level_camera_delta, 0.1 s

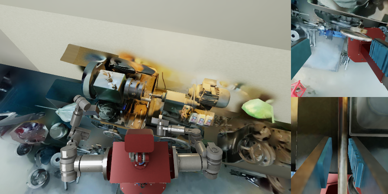R 129 1398 516, 4 91 41, 98 5 -20, 20. L -410 1155 460, 2 100 1, 100 -2 -1, 74. Camera 1406, 0 88 48, 100 0 0

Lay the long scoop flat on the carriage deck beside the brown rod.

R499488500499500500499 L500500500
